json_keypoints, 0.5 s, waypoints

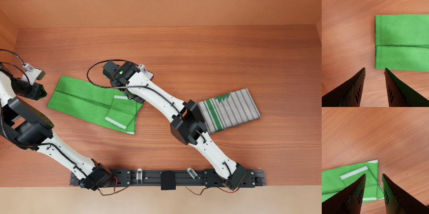R 338 114 86, 16 -11 -98, -51 -86 1, 36. L 353 546 88, 20 -7 -98, -31 -95 0, 37. Camera 12 12 890, 32 1 -95, 0 -100 -1
{"right": {"points": [318.4, 126.8, 203.2, 352.5, 138.4, 85.3, 323.7, 89.9, 85.7]}, "left": {"points": [328.0, 554.2, 205.0, 343.7, 518.7, 87.9, 361.3, 573.0, 87.8]}}

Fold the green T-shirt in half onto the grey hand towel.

{"right": {"points": [315.1, 121.8, 146.9, 348.6, 131.1, 28.7, 319.8, 83.6, 29.9]}, "left": {"points": [317.1, 555.2, 149.2, 330.8, 518.6, 32.3, 348.2, 572.0, 31.1]}}
